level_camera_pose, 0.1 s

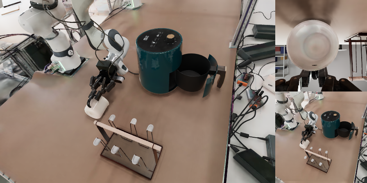R -271 539 454, -39 22 -90, 92 -1 -40, 15. Camera 646, -9 75 65, 99 12 0
R432635363461522410592499460015

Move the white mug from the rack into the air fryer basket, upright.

R432635363461521410592500460000
